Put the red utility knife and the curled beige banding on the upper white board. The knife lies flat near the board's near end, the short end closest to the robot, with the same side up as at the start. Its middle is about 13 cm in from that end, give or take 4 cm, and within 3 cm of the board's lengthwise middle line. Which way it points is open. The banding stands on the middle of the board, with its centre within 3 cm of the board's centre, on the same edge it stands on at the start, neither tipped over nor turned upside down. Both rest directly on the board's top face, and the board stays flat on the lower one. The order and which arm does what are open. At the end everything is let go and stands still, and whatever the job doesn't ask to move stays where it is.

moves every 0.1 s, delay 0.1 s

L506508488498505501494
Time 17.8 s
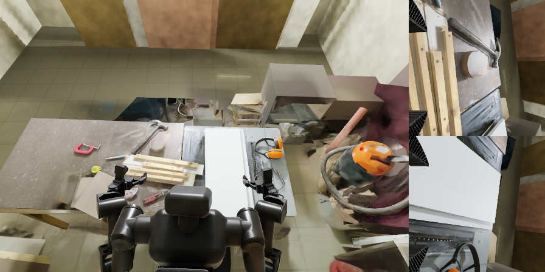C556 R577794382481559579597500524106e569781261 L411795385523559577596499473105e412781263

L512516477495511502494
L514522468491519504482
L514523466489524506484
L513525465488525508476
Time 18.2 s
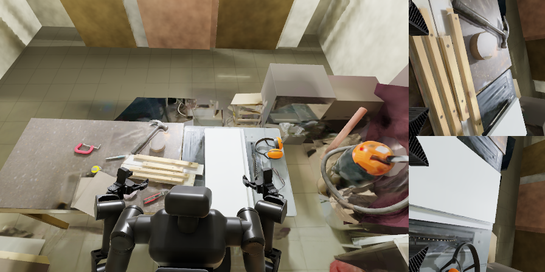C556 R577794382481559579597500524106e569781261 L416800376535565567589500454095e405775257

L514526465488526508483
L515527467489526509477
L514529468491526510484
L515534470492526510479
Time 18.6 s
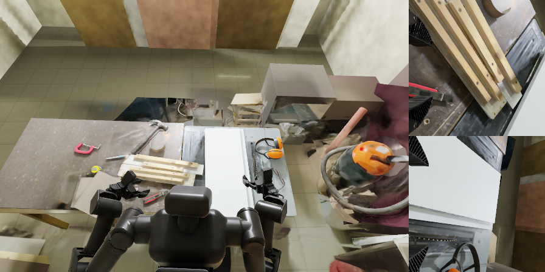C556 R577794382481559579597500524106e569781261 L422809363546579542566501425070e388762256

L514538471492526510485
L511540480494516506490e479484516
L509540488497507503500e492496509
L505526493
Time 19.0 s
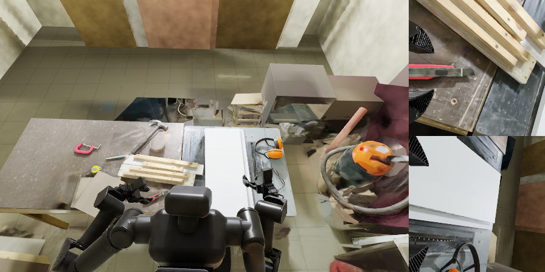C556 R577794382481559579597500524106e569781261 L427824355545586523543501410053e378754261

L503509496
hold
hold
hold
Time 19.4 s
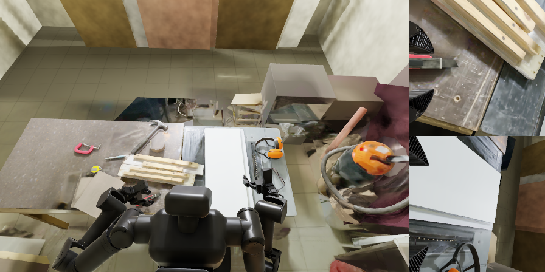C556 R577794382481559579597500524106e569781261 L428828354545587521542500409052e378754262

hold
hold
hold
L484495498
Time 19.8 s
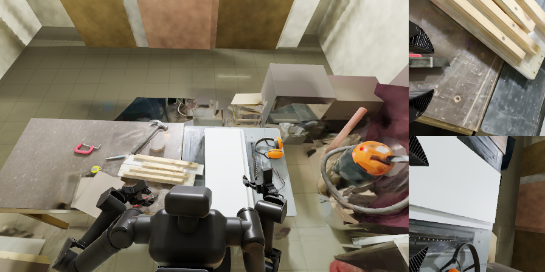C556 R577794382481559579597500524106e569781261 L427828354545587521542500409052e377754261

L469490495
L462504495
L466519495
L481530496
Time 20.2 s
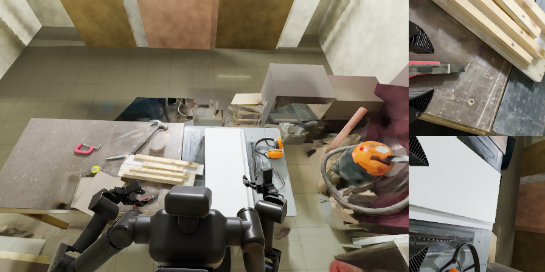C556 R577794382481559579597500524106e569781261 L417828353545587521541501409052e377751258

L495532499
L502520499499499499460
L501507500499499499460
L500501501500500500460
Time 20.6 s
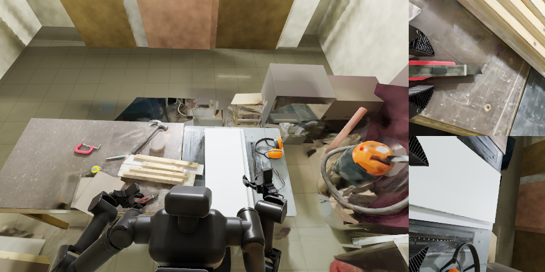C556 R577794382481559579597500524106e569781261 L414837352545587521542500409037e378752259

L501501500500500500472
L500501500500500500472
L500501500500500500472
L500486500
L500471499
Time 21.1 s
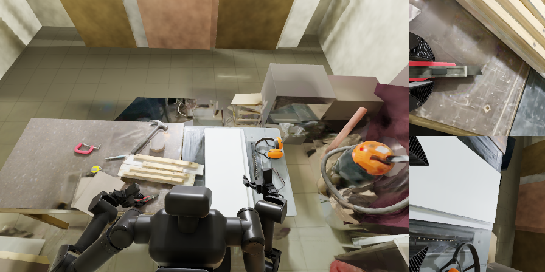C556 R577794382481559579597500524106e569781261 L414837352545587521542500409029e378752259

L501459501
L500457501
L500473502
L499490501
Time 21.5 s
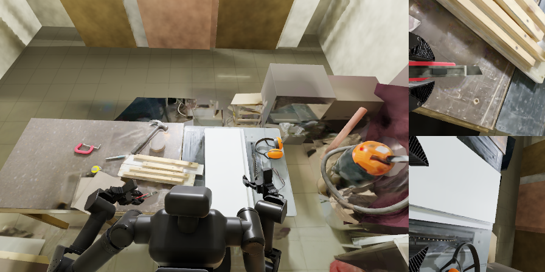C556 R577794382481559579597500524106e569781261 L415823352545587521542500409029e377750256

hold
hold
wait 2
L520495501500501499490
L539491502500503500490
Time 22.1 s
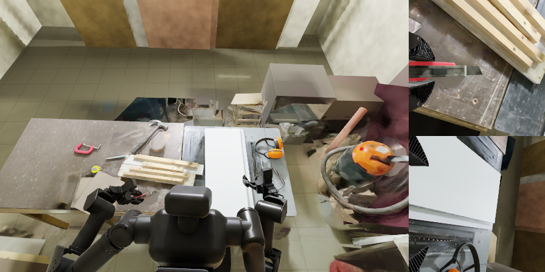C556 R577794382481559579597500524106e569781261 L415822352545587521542500409029e377749257

L558489504500510500490
L566489505501514500490
L570492507501517499490
L571495507500519499490
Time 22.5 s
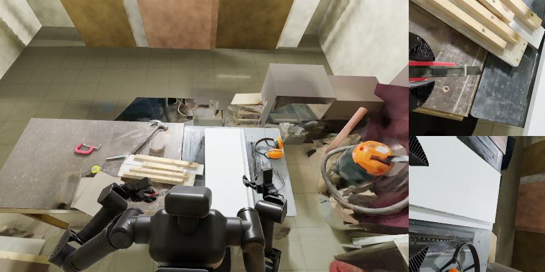C556 R577794382481559579597500524106e569781261 L437818353548587515530499405029e374752270

L568498509501519500490
L569498509501519500490
L569499506501519500490
L570498504501519500490
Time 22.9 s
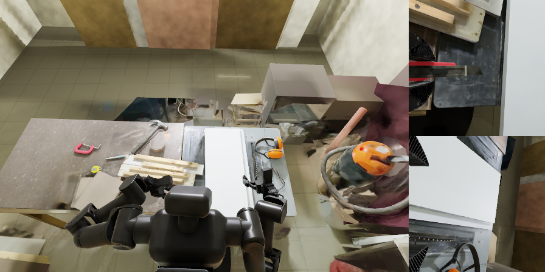C556 R577794382481559579597500524106e569781261 L465818356550586502505499400029e377760297

L569499498500519500490
L569500495501519500490
L567501491501519501490
L566501487500519501490
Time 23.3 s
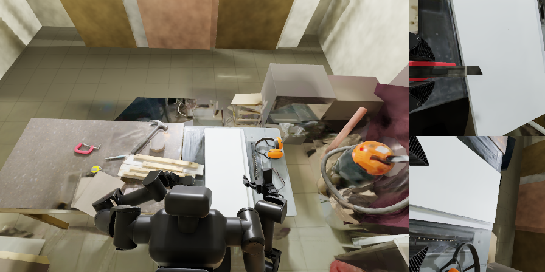C556 R577794382481559579597500524106e569781261 L492817354549586489479500402029e394769319

L565501483500518501490
L564501481501518500490
L563505479501515500490
L561508480501511501490
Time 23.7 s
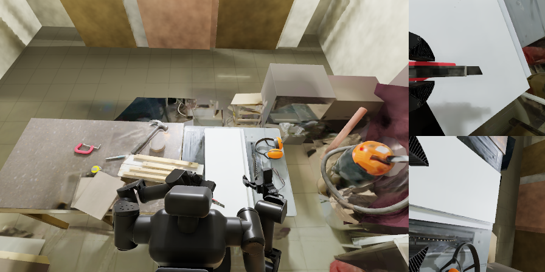C556 R577794382481559579597500524106e569781261 L519817347545586477455500411029e415772332

L552519482500506501490
L542528486
L520529492
L506522495
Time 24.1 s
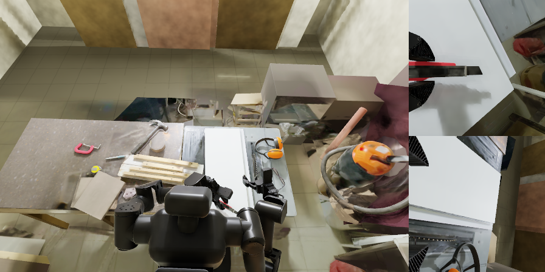C556 R577794382481559579597500524106e569781261 L538825340543586474448500414029e433774334

L499512501e499499501
L499505500e499498503
L499501502
L499501502
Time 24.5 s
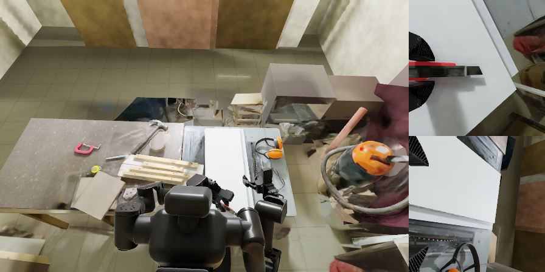C556 R577794382481559579597500524106e569781261 L539829339543586473448499414029e434775333

L499501502
L499501502
L499501502
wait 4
L500500500500500500520
L500499500500500500520
L500499500500500500518
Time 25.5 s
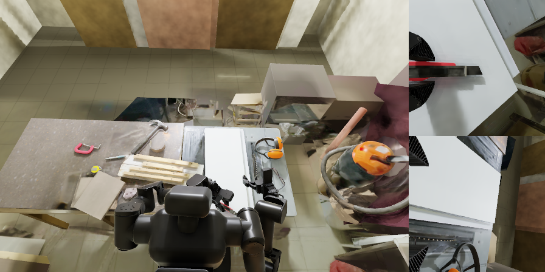C556 R577794382481559579597500524106e569781261 L539829340543586474448500414035e434775334

L500499500500500500508
hold
hold
hold
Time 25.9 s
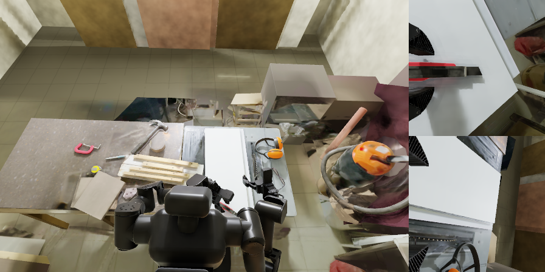C556 R577794382481559579597500524106e569781261 L539829340543587474449500414047e434774334

L500482499
L500463499
L489455513
L476456526501499499500
L460474541501493500500
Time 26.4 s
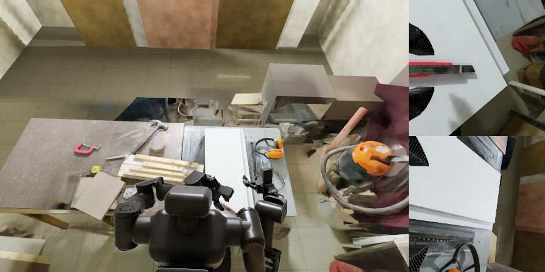C556 R577794382481559579597500524106e569781261 L536816342542587473448499414047e432771338

L456486544501490499500
L451498545500486500500
L452500543500483500500
L452502543500482500500
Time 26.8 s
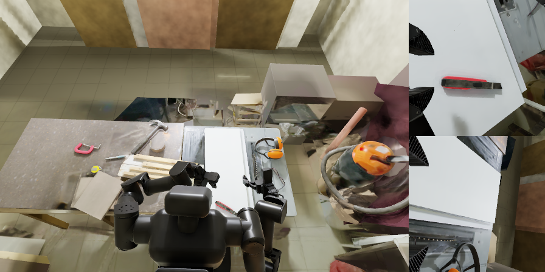C556 R577794382481559579597500524106e569781261 L517811359546587481462500407047e417768339

L452502543500482499500
L452502544500482499500
L451502544499482499500
L451502545499482500495
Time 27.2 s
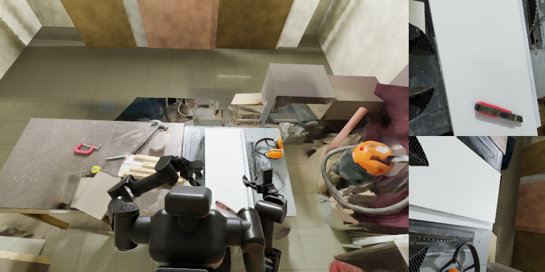C556 R577794382481559579597500524106e569781261 L498811377550587493486500401047e405767333

L450503545500482500495
L451503544500482500495
L449503544500482500500
L450502545500482500500
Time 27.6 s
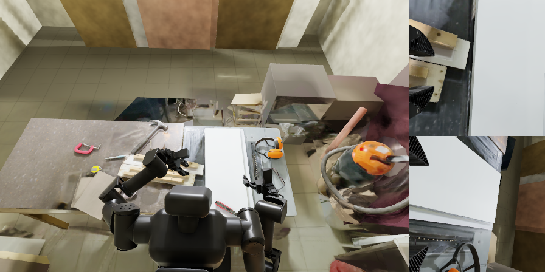C556 R577794382481559579597500524106e569781261 L479812395550587505511500401043e398766329

L449503545500482500500
L450503544500482500500
L449503544500481500500
L450503544500482500495
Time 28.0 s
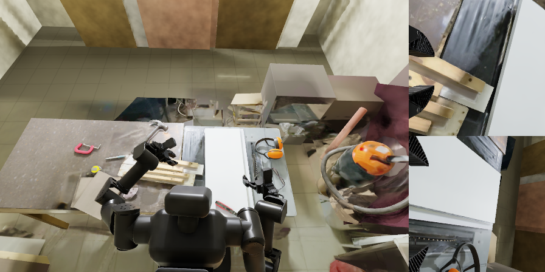C556 R577794382481559579597500524106e569781261 L459813412546587518535500406042e396764329

L451502545500482499495
L452506545500486499500
L453510545500490499500
L466520535500494500500
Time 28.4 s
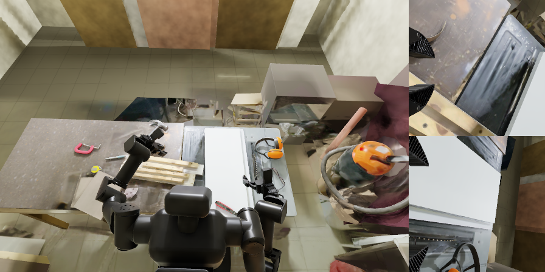C556 R577794382481559579597500524106e569781261 L439816430542587527554500416038e397762333

L479528525
L493520511
L497508503
hold
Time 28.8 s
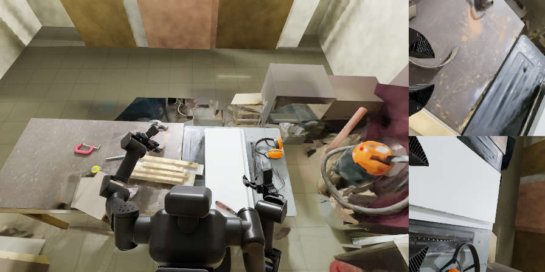C556 R577794382481559579597500524106e569781261 L431823438541587529557500418038e401760338

hold
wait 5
L503512505
L506524511500499500500
L506527507
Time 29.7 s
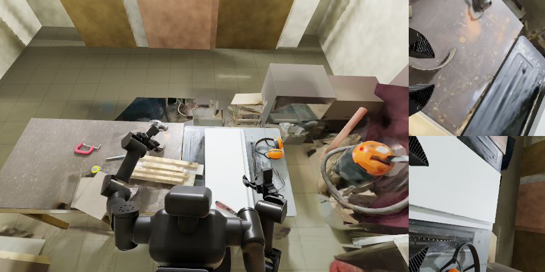C556 R577794382481559579597500524106e569781261 L433826440541586529557501418038e402760339

L502523503
L499513501499500500462
L499505500499500500462
L500500501500500500472
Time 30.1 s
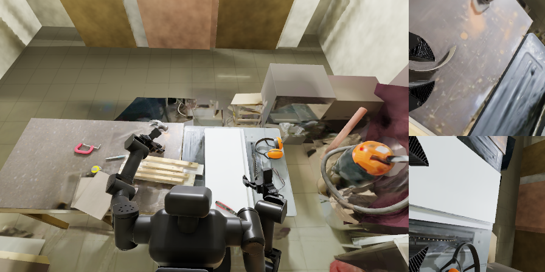C556 R577794382481559579597500524106e569781261 L434834442541587529558500418019e407760341

L500500500500500500491
hold
hold
hold
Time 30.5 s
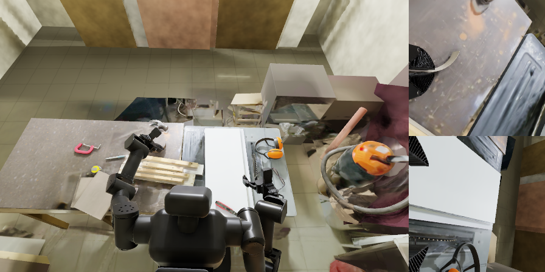C556 R577794382481559579597500524106e569781261 L434833442541587529558500418003e407760341

L500486499
L500471499
L500459502
L499456503
L500472503
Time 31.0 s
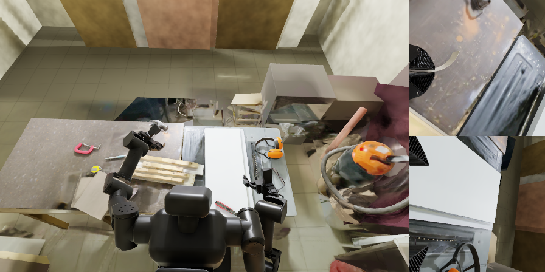C556 R577794382481559579597500524106e569781261 L434823441541587528558499419003e404759341

L500489502
hold
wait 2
L516496491500501500498
L532492483500502500498
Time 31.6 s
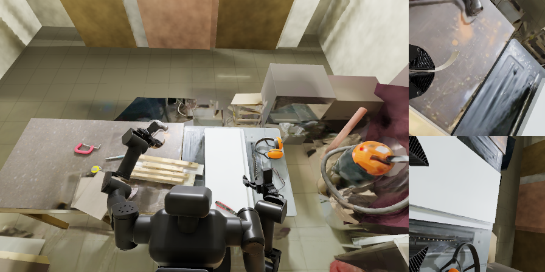C556 R577794382481559579597500524106e569781261 L435817441541587529558500419003e403758341

L551491475500508500498
L559492471500512500498
L563495469500515499498
L562497469500515499498
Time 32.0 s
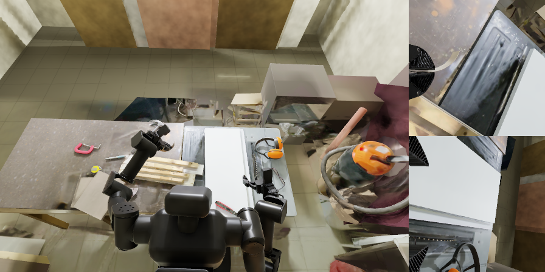C556 R577794382481559579597500524106e569781261 L454814432544587524549500413003e404761339

L561500468500515500498
L562500468500516500498
L562501468500516500498
L561499469500516500498
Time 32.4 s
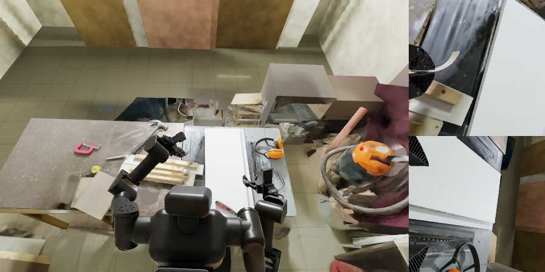C556 R577794382481559579597500524106e569781261 L478814419548587514529499404003e410763340

L561499469500516500498
L561499470501515500498
L562499469501515500498
L561498469500516500498
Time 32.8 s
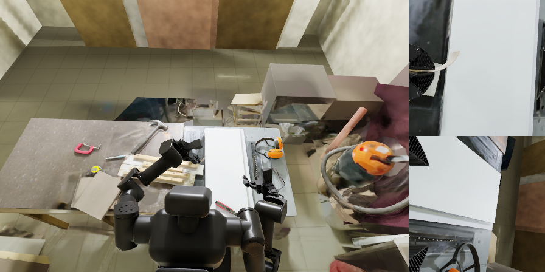C556 R577794382481559579597500524106e569781261 L502814407550587504508500400003e420764343

L560499470500516500498
L559500471500515500498
L559504470500512500498
L559508470500509500498
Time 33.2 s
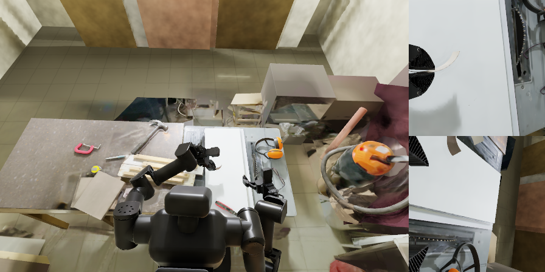C556 R577794382481559579597500524106e569781261 L526814394550586493487499401003e433763346

L549518475500505500498
L539527481e523490505
L519527489e508490507
L503518500
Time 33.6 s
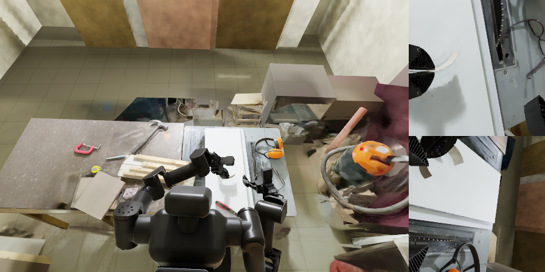C556 R577794382481559579597500524106e569781261 L544822385550586489481499402003e445762346

L499509502
L500504501
hold
hold
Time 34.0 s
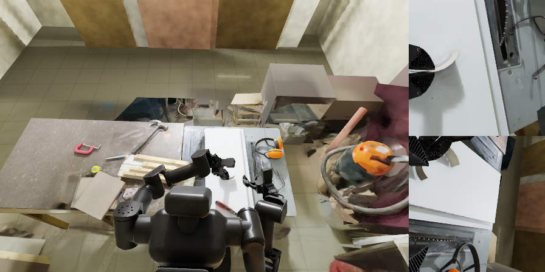C556 R577794382481559579597500524106e569781261 L545825385549587490481499402003e446761347

hold
hold
L501499500501500500528
L500499500500500500528
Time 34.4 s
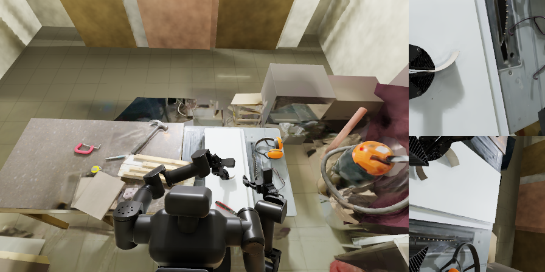C556 R577794382481559579597500524106e569781261 L545825385549587490481499402005e446761347

L500498499500500500523
L500497500500500500509
L499478500e495488510
L498460500e494481515
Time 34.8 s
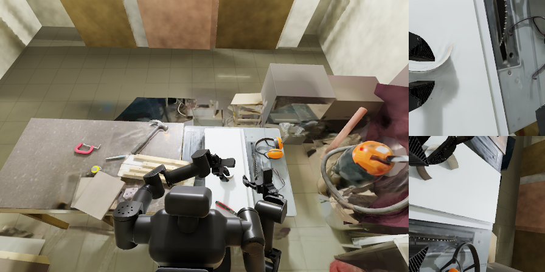C556 R577794382481559579597500524106e569781261 L545824384549586490481499402029e445760348

L485448508502501500518
L471447508501501500518
L463457512501499500527
L465465509501499499518
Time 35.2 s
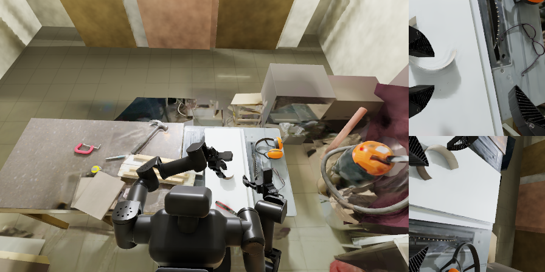C556 R577794382481559579597500524106e569781261 L537805386549587489480499402045e438753353

L478482505500500500512
L493493503
hold
hold
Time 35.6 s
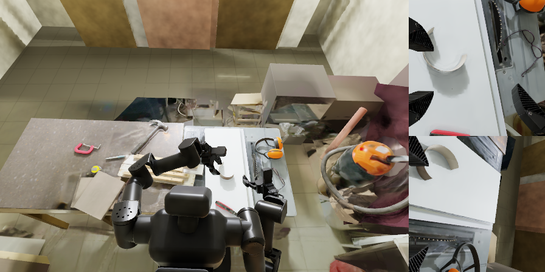C556 R577794382481559579597500524106e569781261 L530799388549587490481500402059e431750355

hold
hold
hold
hold
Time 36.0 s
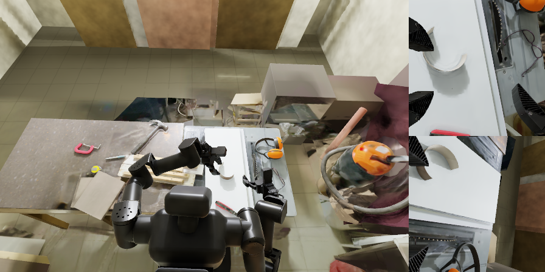C556 R577794382481559579597500524106e569781261 L530799388549587490481499402060e431750355

hold
hold
hold
hold
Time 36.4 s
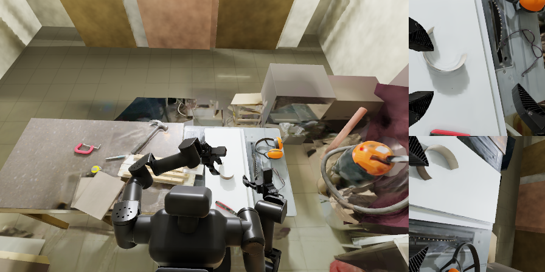C556 R577794382481559579597500524106e569781261 L530799388549587490481499402060e431750355

hold
hold
hold
hold
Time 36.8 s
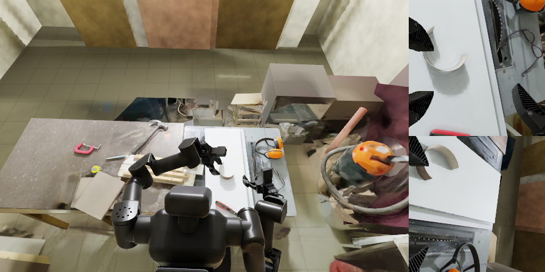C556 R577794382481559579597500524106e569781261 L530799388549587490481499402060e431750355

done
